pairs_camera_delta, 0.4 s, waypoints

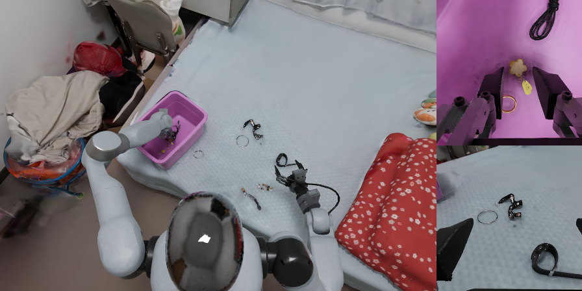R 302 79 1200, -26 -70 66, 96 -23 13, 98. L -262 -31 1458, -1 24 97, 100 1 1, 31. Camera 1337, 2 -42 -91

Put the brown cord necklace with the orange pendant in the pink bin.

L: position x=+37 y=-41 z=-139 rotation rx=+2.6 ry=+7.1 rz=+16.0 grip=+1
